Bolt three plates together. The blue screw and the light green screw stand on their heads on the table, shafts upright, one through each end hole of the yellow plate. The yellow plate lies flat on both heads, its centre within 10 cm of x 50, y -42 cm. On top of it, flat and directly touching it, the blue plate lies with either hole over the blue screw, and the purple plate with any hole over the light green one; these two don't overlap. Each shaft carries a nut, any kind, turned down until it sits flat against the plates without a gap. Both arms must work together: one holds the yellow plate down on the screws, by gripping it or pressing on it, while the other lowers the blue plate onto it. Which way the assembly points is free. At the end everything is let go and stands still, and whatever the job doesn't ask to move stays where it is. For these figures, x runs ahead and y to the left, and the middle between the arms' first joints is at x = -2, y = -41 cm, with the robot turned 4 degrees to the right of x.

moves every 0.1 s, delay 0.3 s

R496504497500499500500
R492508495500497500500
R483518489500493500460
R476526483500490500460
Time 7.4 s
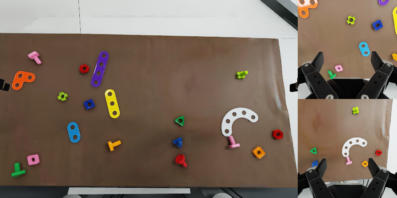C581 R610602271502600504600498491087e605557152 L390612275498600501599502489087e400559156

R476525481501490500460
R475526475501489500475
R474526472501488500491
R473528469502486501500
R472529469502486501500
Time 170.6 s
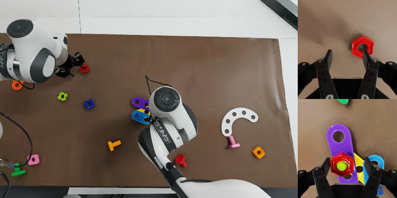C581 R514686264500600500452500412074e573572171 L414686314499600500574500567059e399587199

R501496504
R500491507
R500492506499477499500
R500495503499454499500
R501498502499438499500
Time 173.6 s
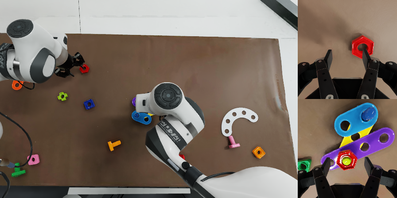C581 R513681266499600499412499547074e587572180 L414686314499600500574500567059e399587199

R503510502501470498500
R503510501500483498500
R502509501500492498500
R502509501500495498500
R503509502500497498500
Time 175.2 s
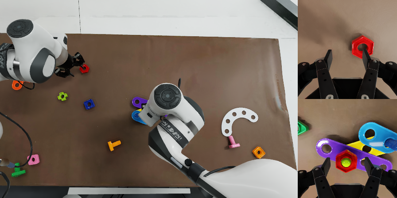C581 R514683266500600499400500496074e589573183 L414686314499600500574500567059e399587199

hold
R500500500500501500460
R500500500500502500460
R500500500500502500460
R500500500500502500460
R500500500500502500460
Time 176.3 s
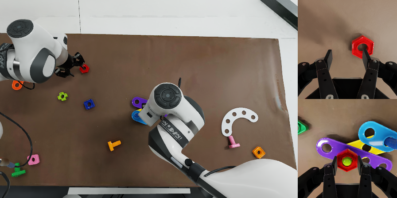C581 R514683266500600499400500502044e589573183 L414686314499600500574500567059e399587199

R499502499500568500490
R499502498500574500490
R500502497500576501490
R500502497500578501490
R501502496500578502490
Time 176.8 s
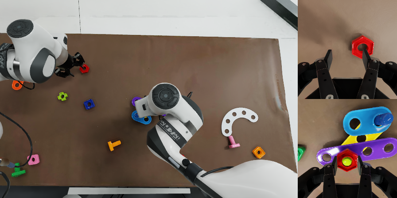C581 R514683267501600500422501563044e587573182 L414686314499600500574500567059e399587199

R501502496499579502490
R501502496499579502490
R501502496499579502490
R501502496499579502490
R501502495499579502490
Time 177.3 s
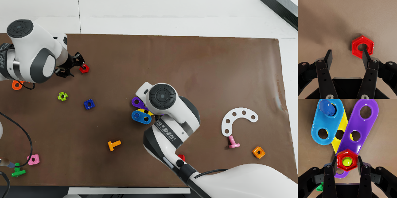C581 R514684267501600501513499599044e583573180 L414686314499600500574500567059e399587199

R501502495499579502490
R501502495499579502490
R501502495499579502490
R500502495499579502490
R500502495499579502490
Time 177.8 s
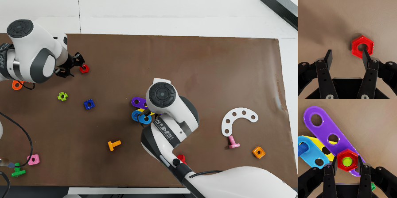C581 R514684267501600501592499540044e579573178 L414686314499600500574500567059e399587199

R500502495499579502490
R500502495500579502490
R500502495500579502490
R500502495500579503490
R500502495500580503490
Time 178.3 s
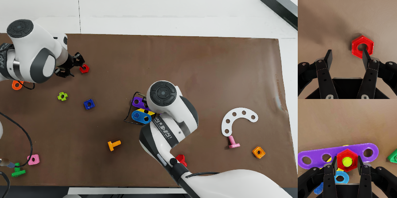C581 R514684267502600501581499442044e577573176 L414686314499600500574500567059e399587199

R500502495500580503490
R499502495500580503490
R499502496500566503490
R499502496501552503490
R499502497501532503490
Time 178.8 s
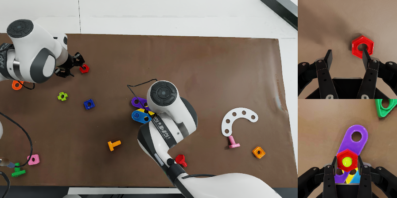C581 R514684267503600500492501400044e574573174 L414686314499600500574500567059e399587199

R499502497500517503490
R499502497500508504490
R499502497500504504490
R499502497500503503490
R499502497500503503490
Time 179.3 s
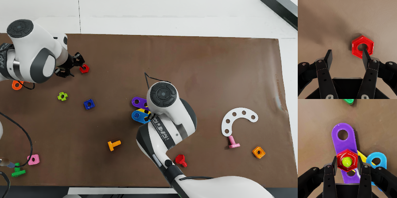C581 R514684267503600500451502413044e572573173 L414686314499600500574500567059e399587199

R499501497500502502490
R499501497
R499501497
R499501497
R499501497
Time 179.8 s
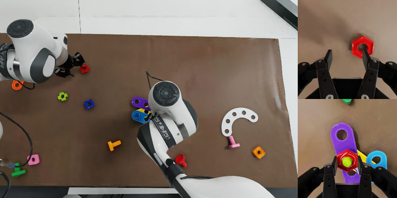C581 R514684267501600500448500414044e572573172 L414686314499600500574500567059e399587199

R499501497
R499501497
R499501498
R499501498500500500530
R499501498500500500530
R499501498500500500530
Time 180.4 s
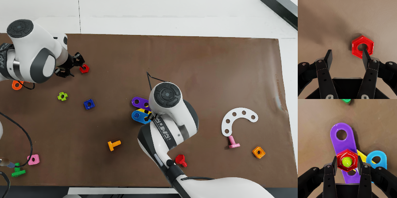C581 R514684267501600500448501414044e572572172 L414686314499600500574500567059e399587199

R500500499500499500524
R500496504501500501511
R501494507
R501494506
R502494505
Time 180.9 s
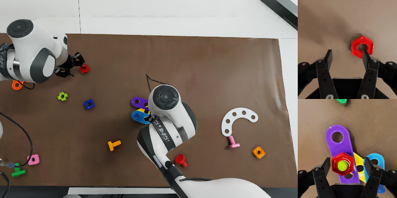C581 R513686265501600499449500414074e572572172 L414686314499600500574500567059e399587199

R501495504
R500496502
R500498501
hold
R500500499499477499500
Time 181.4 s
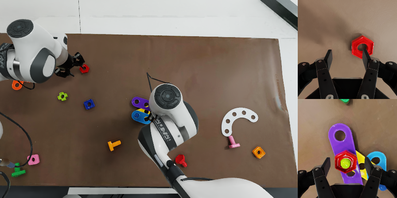C581 R514685266500600501448501415074e573572172 L414686314499600500574500567059e399587199

R500500499499454499500
R500500499499437499500
R502501501500430499500
R504501502501428498500
R505501502502426498500
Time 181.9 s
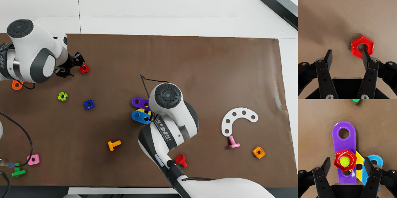C581 R513684266499600500481499402074e574572172 L414686314499600500574500567059e399587199

R504501502502426497500
R504501502502426497500
R504500502502426497500
R503501502502425497500
R504501503502425497500
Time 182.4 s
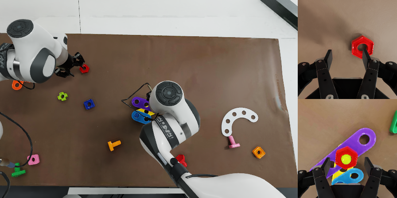C581 R513684265497600499569501428074e576572175 L414686314499600500574500567059e399587199

R504502503502425498500
R504502503502426498500
R504503503502426498500
R504503503502426497500
R503504503502425497500
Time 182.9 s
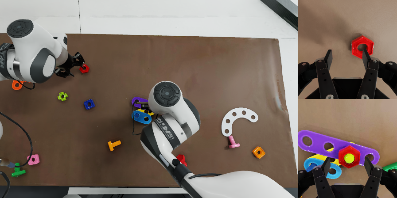C581 R513684265497600499599503517074e579572176 L414686314499600500574500567059e399587199

R503505503502425498500
R503506503502425498500
R504507503502426498500
R504508502502426498500
R503509502502426498500
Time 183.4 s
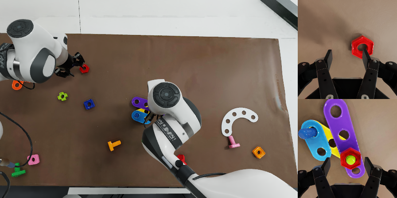C581 R513682265498600499541502591074e582572178 L414686314499600500574500567059e399587199

R502510502502425498500
R502510503502425498500
R502510503502425499500
R502510504502426499500
R502510504502426499500
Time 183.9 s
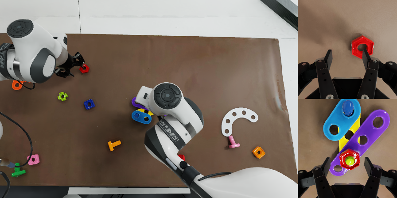C581 R514682265499600498447501585074e585572179 L414686314499600500574500567059e399587199

R501510504502438499500
R500510503502450499500
R500510503501469498500
R500510503501483498500
R501510503501492498500
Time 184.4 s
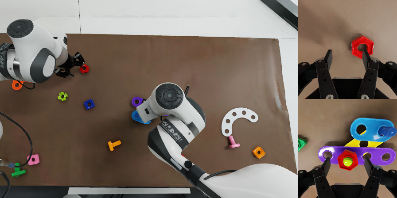C581 R514682265499600499401499515074e588572181 L414686314499600500574500567059e399587199

R501509504501495498500
R502509504501496498500
R502509504501497498500
R501508503
R500505503
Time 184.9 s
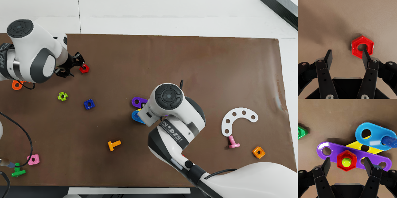C581 R514682266500600499400500501074e589573182 L414686314499600500574500567059e399587199

R499502503
R498499503
R498498502
R498498501
hold
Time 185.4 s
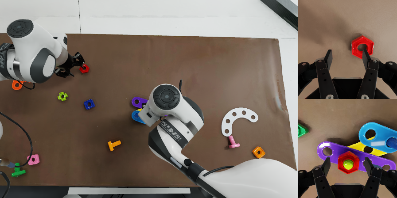C581 R514684266501600499400501500074e589573183 L414686314499600500574500567059e399587199

hold
hold
hold
R500500500500501500460
R500500500500502500460
R500500500500502500460
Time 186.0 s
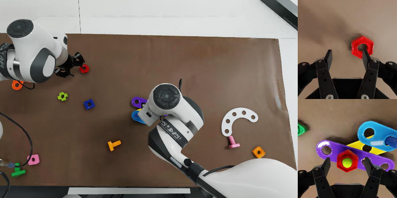C581 R514684266501600500400501500074e589573183 L414686314499600500574500567059e399587199

R500500500500502500460
R500501500500502500460
R500501500500501500460
R500502500500509500460
R500503500500517500490
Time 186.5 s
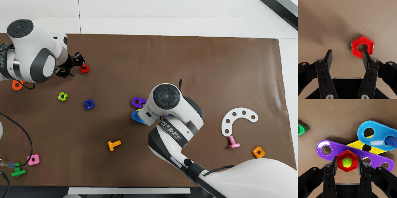C581 R514684266501600500400501501044e589573183 L414686314499600500574500567059e399587199

R500503500500538500490
R500503499500555500490
R500503499500567500490
R501503498500572501490
R502503497499575501490
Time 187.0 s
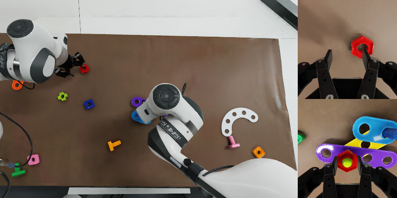C581 R514684267501600500406501533044e588574183 L414686314499600500574500567059e399587199

R502503497499576502490
R503503497499576502490
R503503496499576502490
R503503496499576502490
R503503496499577502490
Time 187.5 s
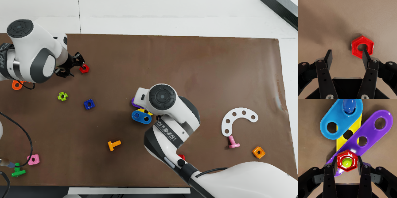C581 R513684267501600501486499599044e584573181 L414686314499600500574500567059e399587199

R502503495499577502490
R502503495499577502490
R502503494498577502490
R502503494498577502490
R502503494498577502490
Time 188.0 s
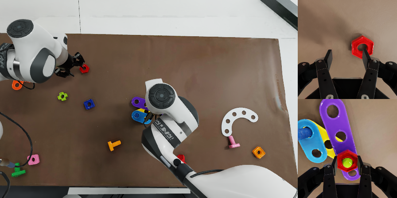C581 R513684268501600502570498571044e580573179 L414686314499600500574500567059e399587199

R502503493498577502490
R501503492498576502490
R501503492498576503490
R500503492498576503490
R500503492498577503490
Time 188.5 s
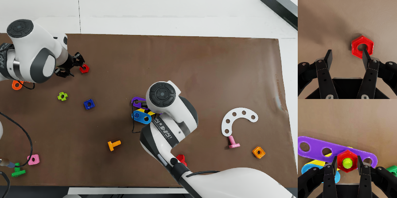C581 R514685268502600502594499467044e577573177 L414686314499600500574500567059e399587199

R500503492499577503490
R500503492499577503490
R500503492499577503490
R499503492499577503490
R499503493499563503490
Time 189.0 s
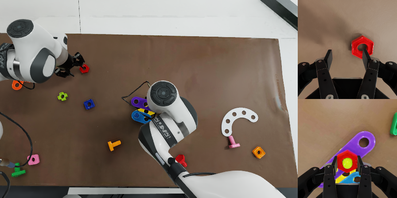C581 R514685268503600502531501405044e575573175 L414686314499600500574500567059e399587199

R499503494499549503490
R500502495499530503490
R500502495499516503490
R500502496499508503490
R500502496499504503490
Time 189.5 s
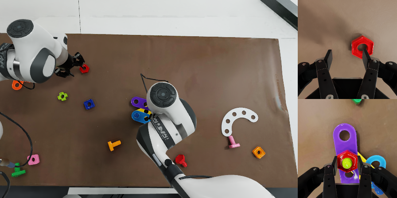C581 R514685267503600501454502411044e572573173 L414686314499600500574500567059e399587199

R500502496499503503490
R500502496499502503490
R500502496
R500502496
R500502496
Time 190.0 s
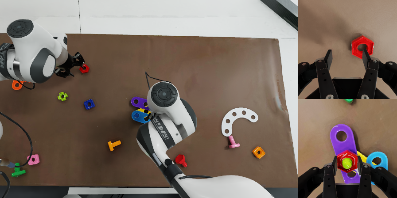C581 R514685267502600500450501414044e572573173 L414686314499600500574500567059e399587199

R500502496
R500502496
R500502496
R500502496
R500502496500499501530
R500502496500499501530
R500502496500499501530
